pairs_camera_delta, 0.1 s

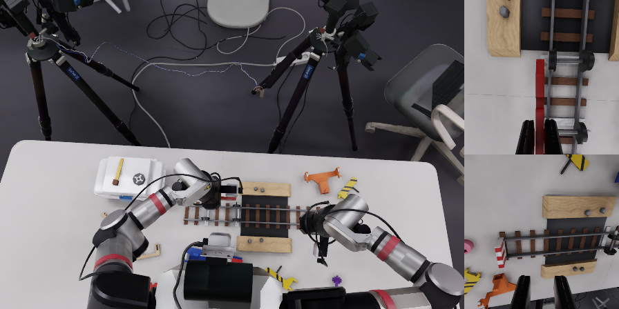R 263 237 1155, -17 29 94, -98 -9 -15, 22. L -60 159 1288, 27 36 89, -2 93 -37, 8. Camera 1358, -1 -37 -93

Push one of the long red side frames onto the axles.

R: position x=+0 y=+0 z=+0 grip=+1 | L: position x=+16 y=+6 z=+36 rotation rx=+0.0 ry=+0.5 rz=+1.4 grip=-8
